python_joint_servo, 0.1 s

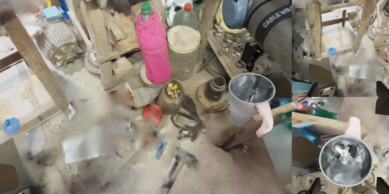R joints -102 -97 -102 -87 88 160, 403 -461 433, -29 2 -96, -13 99 6, 87. L joints -44 -53 -109 -85 69 42, 380 288 689, 50 1 -86, -2 -100 -2, 88. Camera 151 18 1109, 39 -16 -91, -39 -92 0
right.servo_j([-1.777, -1.690, -1.782, -1.523, 1.530, 2.793])
right.gripper.move(0.087)
left.servo_j([-0.774, -0.928, -1.910, -1.482, 1.207, 0.737])
left.gripper.move(0.088)

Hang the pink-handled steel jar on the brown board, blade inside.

finish()
